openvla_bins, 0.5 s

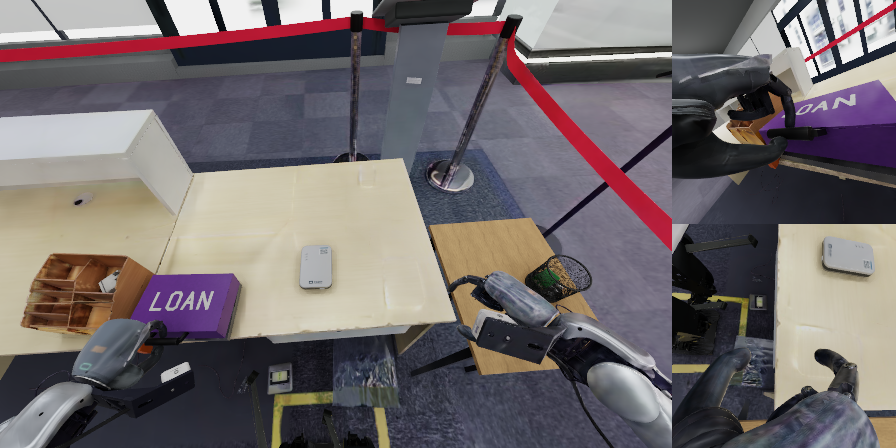R 225 154 455, -56 40 73, -8 -90 43, 60, tips 73 75 133, 62 152 132, 38 110 68, 21 117 74, -1 120 70. L -361 246 514, 2 30 95, 1 95 -30, 13, tips 54 -117 126, 41 -138 134, 17 -116 74, -1 -125 83, -22 -128 77. Camera 638, -3 -58 -82

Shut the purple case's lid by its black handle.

128 128 128 128 128 128 156 128 128 128 128 128 128 128 128 128 128 128 128 128 128 128 128 134 131 128 128 128 15 128 128 128 128 128 128 128 128 128 128 128 128 128 128 128
